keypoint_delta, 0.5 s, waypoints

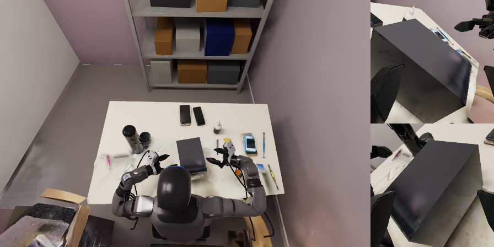R 130 983 365, -84 36 40, 53 45 71, 82. L -71 983 332, 86 19 46, 49 -49 -72, 82. Camera 1180, 0 88 48, 100 0 0

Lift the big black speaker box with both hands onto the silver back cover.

done
